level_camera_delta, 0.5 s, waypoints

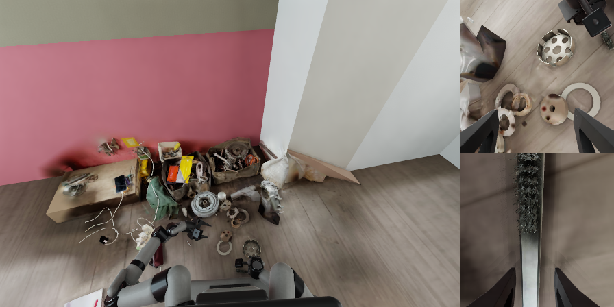R 133 1337 357, -1 100 -10, 13 10 99, 30. L -125 1074 484, 83 56 5, -31 53 -78, 57. Camera 1354, 0 71 71, 100 0 0

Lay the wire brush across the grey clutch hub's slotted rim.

R500495500500500500470 L500500500500500500501
